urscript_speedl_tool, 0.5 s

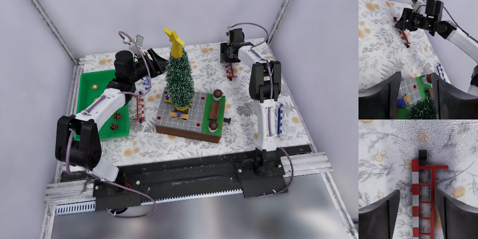R 254 852 813, -2 75 66, 100 0 3, 56. L -61 617 570, 69 13 71, 56 -72 -41, 47. Camera 881, -2 89 46, 100 2 0

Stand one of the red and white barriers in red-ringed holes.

speedl(in_tool([-0.001, -0.008, 0.001, 0.01, 0.00, -0.01]), a=5) # right
rq_move(88) # right
speedl(in_tool([-0.001, -0.001, 0.000, 0.00, 0.00, 0.00]), a=5) # left
rq_move(114) # left
